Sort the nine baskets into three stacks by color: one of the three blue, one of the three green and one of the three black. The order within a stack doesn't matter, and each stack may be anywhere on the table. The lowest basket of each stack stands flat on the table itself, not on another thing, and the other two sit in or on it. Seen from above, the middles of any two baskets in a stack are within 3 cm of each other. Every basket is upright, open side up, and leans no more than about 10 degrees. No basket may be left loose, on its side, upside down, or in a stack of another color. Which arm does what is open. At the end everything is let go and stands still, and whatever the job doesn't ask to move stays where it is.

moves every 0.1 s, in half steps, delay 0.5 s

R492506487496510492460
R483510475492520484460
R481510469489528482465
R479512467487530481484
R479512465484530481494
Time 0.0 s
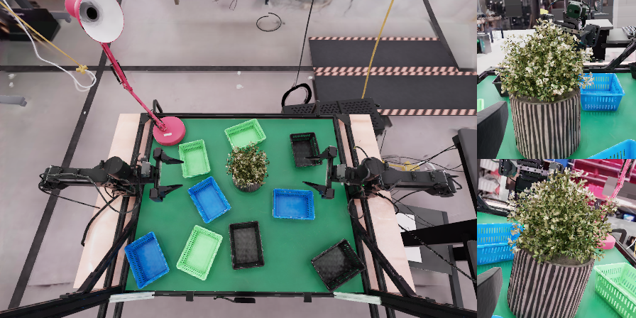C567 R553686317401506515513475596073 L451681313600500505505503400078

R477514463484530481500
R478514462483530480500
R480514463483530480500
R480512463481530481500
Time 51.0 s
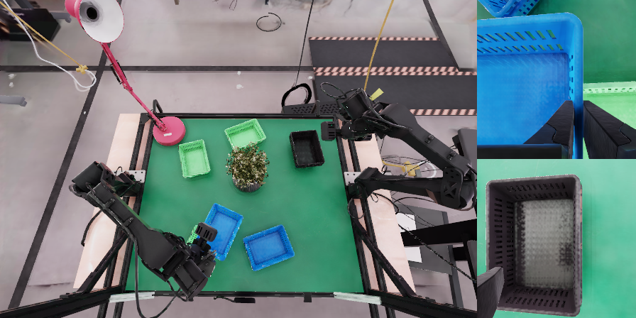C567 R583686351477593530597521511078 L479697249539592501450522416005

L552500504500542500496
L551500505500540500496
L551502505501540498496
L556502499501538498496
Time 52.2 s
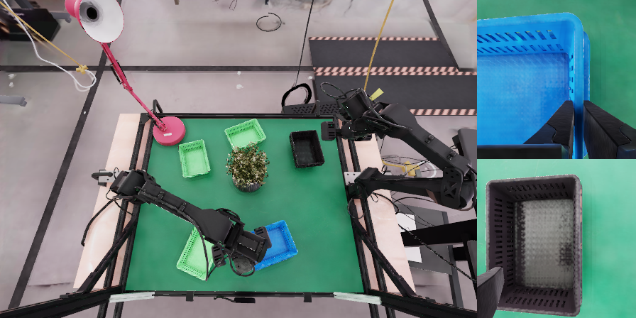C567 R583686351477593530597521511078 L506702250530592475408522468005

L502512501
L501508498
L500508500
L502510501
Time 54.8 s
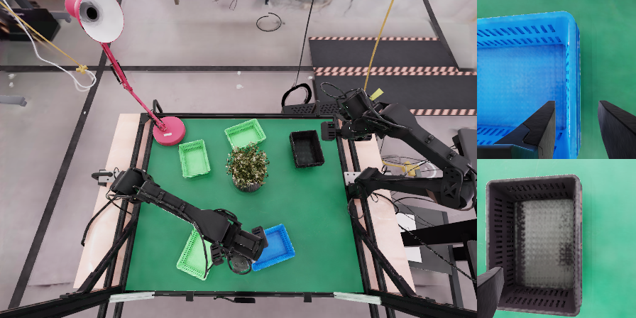C567 R583686351477593530597521511078 L500704252529592474407522472030

L431506513499526502500
L431508513500526500500
L432508512500526500500
L432510512502526501500
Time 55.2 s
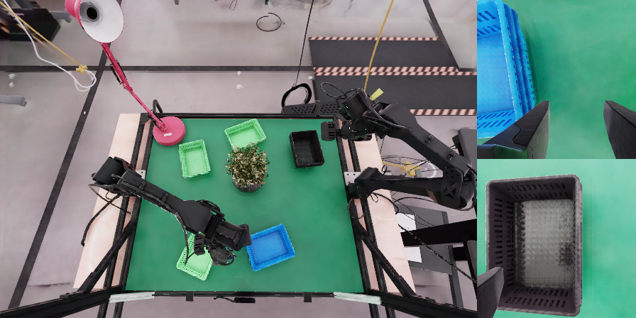C567 R583686351477593530597521511078 L485703256523592469403521491030

L432510512502526501500
L435514511500524500500
L440514508499522502500
L458510506499516502500
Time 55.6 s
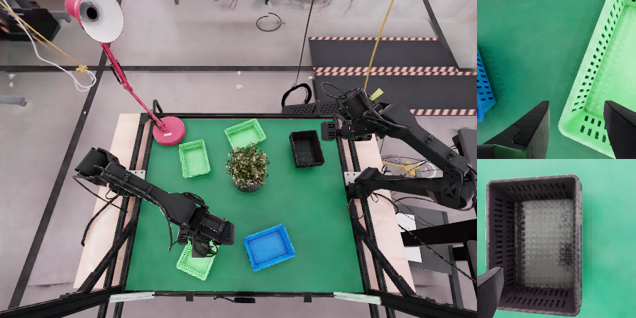C567 R583686351477593530597521511078 L473704258518592465402521506030

L468508504500514500500
L472510501500512500500
L472512501500510500500
L479508502500508500500
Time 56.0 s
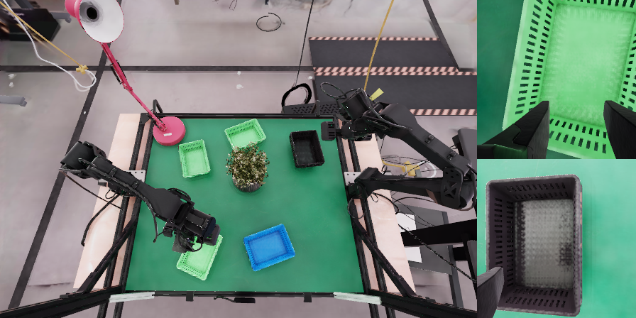C567 R583686351477593530597521511078 L459706261510592462405520523030

L484506501500506500500
L488506499500506500500
L488506499
L491506498500504500500
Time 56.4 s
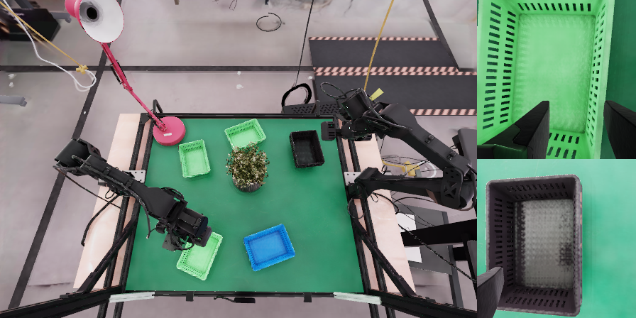C567 R583686351477593530597521511078 L453708261507592462407520530030

L491506498
L491506498500504500500
L491506498
L496502499
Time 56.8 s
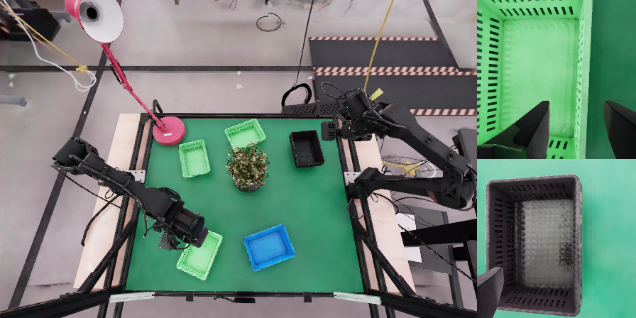C567 R583686351477593530597521511078 L451709261506592462408520533030

hold
hold
hold
L500518493498502499500
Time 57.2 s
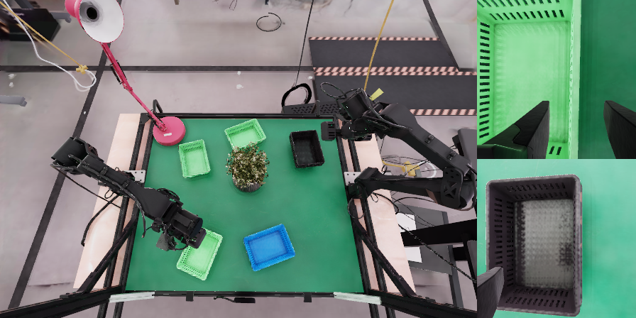C567 R583686351477593530597521511078 L449710261505592462409520535030

L502536484
L501540481
L502536484
L501528488
L502524491
L499512494500502500470
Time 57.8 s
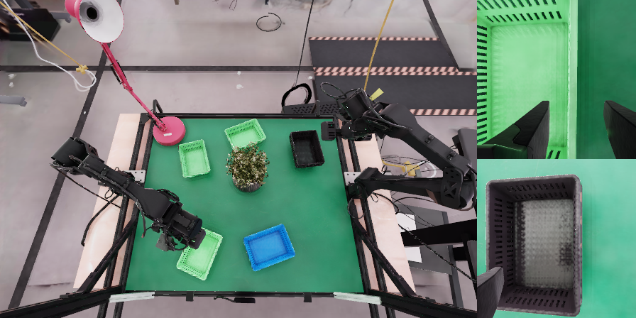C567 R583686351477593530597521511078 L449713260506592461409521536030

L498506499499502502470
L499502502500500500482
L500502500500500500495
L499502502
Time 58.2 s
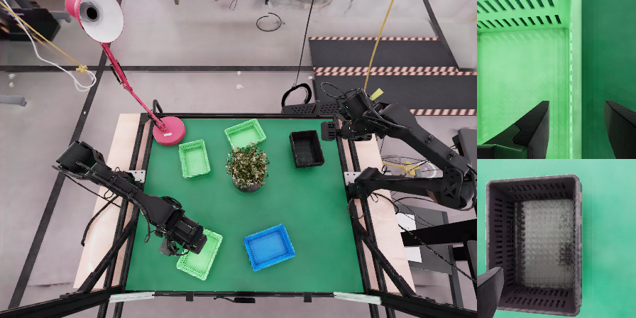C567 R583686351477593530597521511078 L450719257505592461409521536030

hold
L500474500
L498448499
L500426500
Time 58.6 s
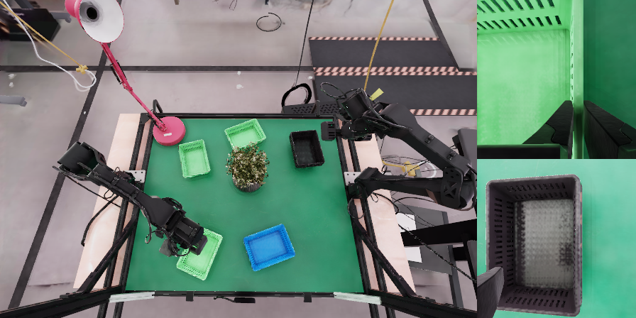C567 R583686351477593530597521511078 L450720257505592460409521537005

L499422502
L500452500
L500484500
hold
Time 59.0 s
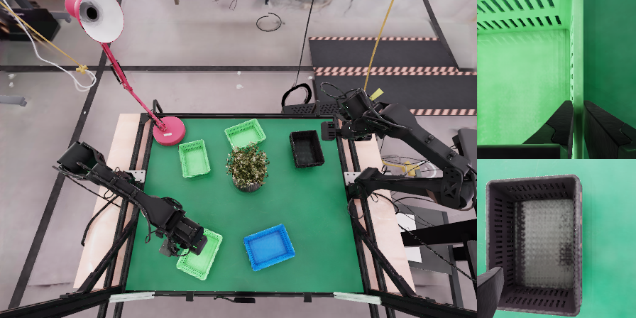C567 R583686351477593530597521511078 L450715257505592461409520537005

hold
hold
L497486518500494500496
L494474535500488500496
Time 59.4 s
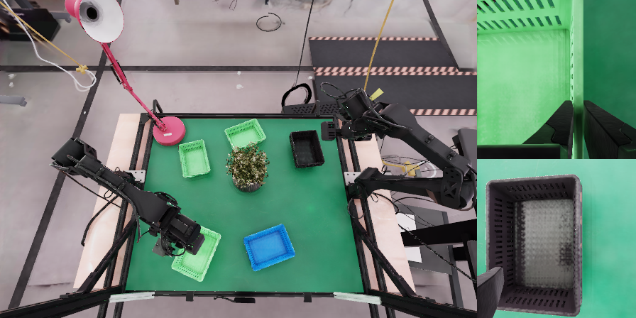C567 R583686351477593530597521511078 L450705257505592460409521537005

L494476555500484500496
L491486566500484500496
L489492569502484501496
L487494568500486500496
L489498569500484500496
L489498569500484500496
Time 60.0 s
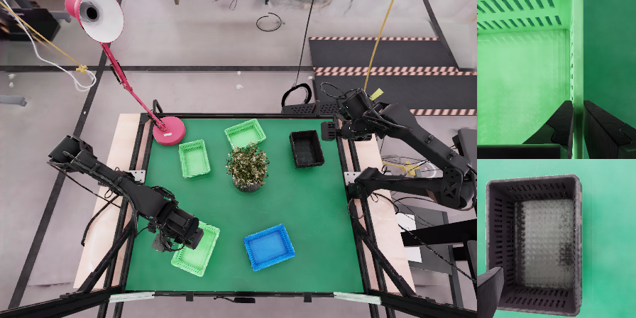C567 R583686351477593530597521511078 L449702265508592461407521529005

L489500569500484500496
L489500569500484500496
L491500570500484500496
L491500570500484500496
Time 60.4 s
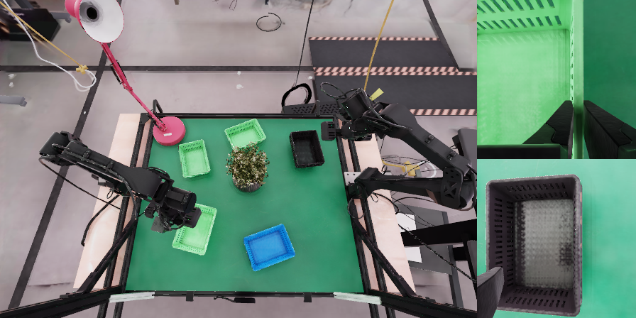C567 R583686351477593530597521511078 L447701278512592463404521519005

L489500569500484500496
L489500569500484500496
L489500569500484500496
L489500569500484500496
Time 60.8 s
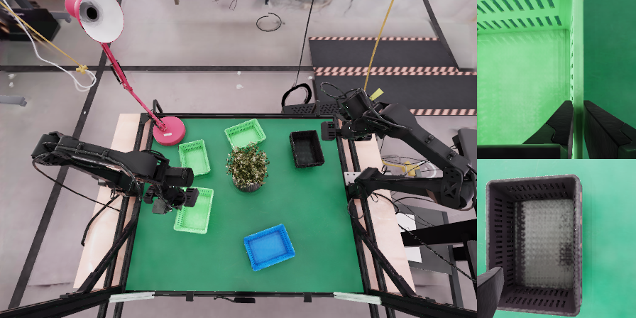C567 R583686351477593530597521511078 L445700290516592464403520509005

L489500569500484500496
L489500569500484500496
L491500570500486500496
L492500568498486499496
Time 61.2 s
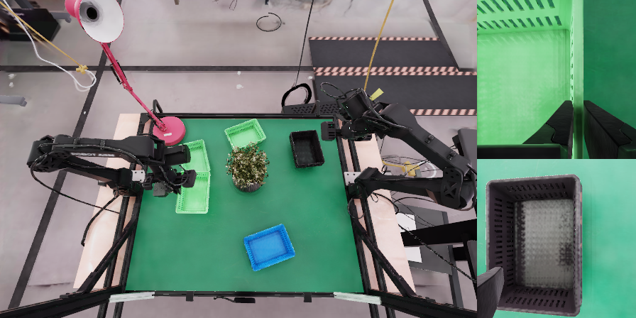C567 R583686351477593530597521511078 L443701306520592466402520497005

L492500568498484499496
L491502570500484500496
L489506569500486500496
L491510566501490498496
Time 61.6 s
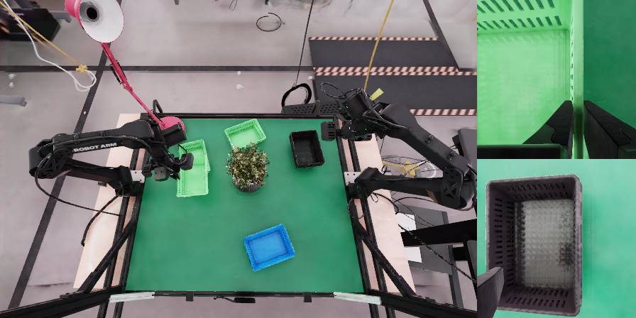C567 R583686351477593530597521511078 L440701320524592469403520487005

L495506541
L499520522
L498534513
L498534513
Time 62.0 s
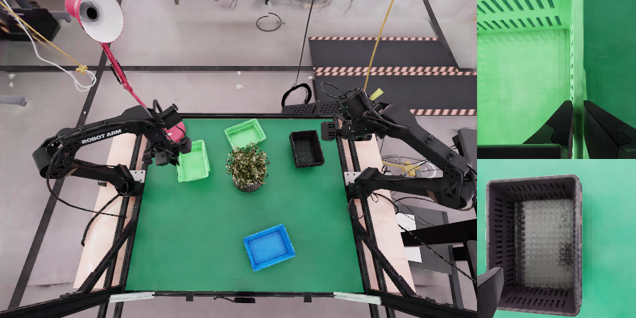C567 R583686351477593530597521511078 L439701332527592470405520478005

L498528506
L500524500
L500522500
L500516500
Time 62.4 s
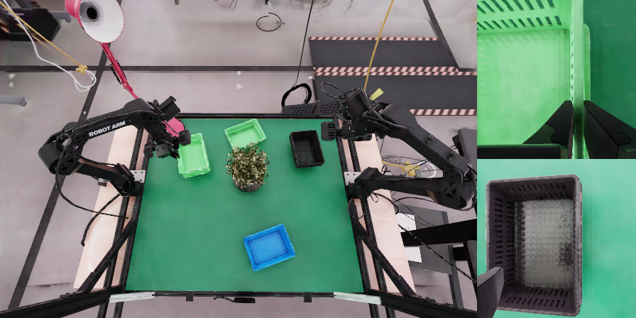C567 R583686351477593530597521511078 L438706338528592471405521476005

L500510500
L500508500
L500510500
L500510500
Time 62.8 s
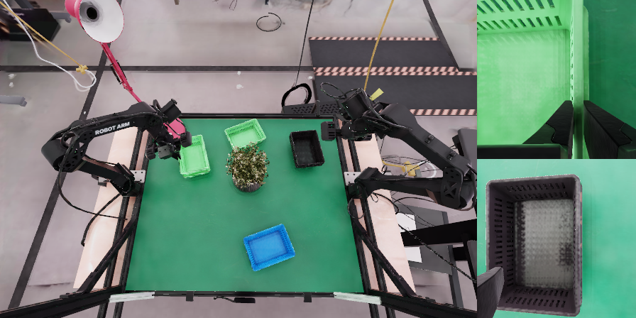C567 R583686351477593530597521511078 L438711339528592471405521476005

L500512500
L502510501
L500506500
hold
